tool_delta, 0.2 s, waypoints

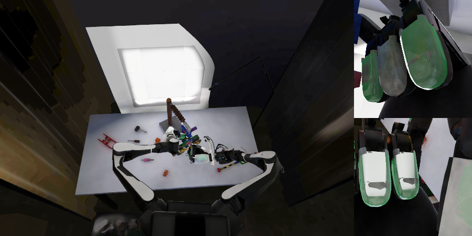R 92 1179 574, -40 78 49, 85 11 52, 18, tips 45 99 72, 49 54 77, 24 79 11, 36 79 -5, 51 78 -21. L 40 1165 656, 77 42 49, -64 45 62, 19, tips 23 -97 66, 22 -49 70, 16 -78 7, 32 -76 -5, 50 -74 -17. Camera 1306, 0 83 56, 100 0 0

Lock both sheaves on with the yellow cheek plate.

R502499502500500500482t500501500i500499500 L500500500500500500484t500500500i500500500
